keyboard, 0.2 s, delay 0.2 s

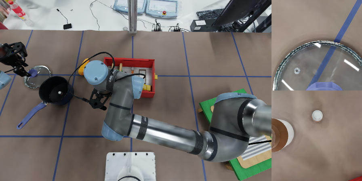R -124 665 223, -1 100 7, -92 -4 39, 28. L -654 696 395, 0 100 0, 49 0 -87, 76. Camera 788, 1 93 36, 100 -1 0

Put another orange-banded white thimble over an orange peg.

R> s3
